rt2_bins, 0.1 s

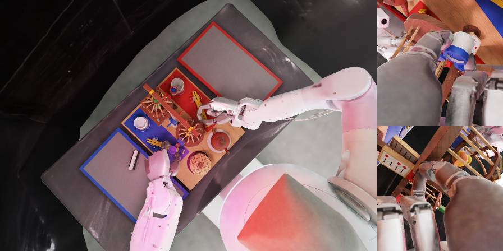R 423 -59 107, 17 93 -32, -97 21 9, 0, tips -39 -90 191, -39 -94 190, -25 -78 96, -5 -80 91, 13 -87 81. L 407 102 138, 3 -42 -90, 100 6 1, 28, tips -46 77 195, -46 114 196, -27 76 99, -5 79 94, 13 84 84. Camera 381 40 1010, 6 -6 -100, -69 -73 0

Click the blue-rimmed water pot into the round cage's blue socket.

0 128 128 128 128 128 128 255 128 128 128 128 128 128 128 128 128 128 128 128 128 128 128 128 126 128 128 128 128 255 128 128 128 128 128 128 128 128 128 128 128 128 128 128 128
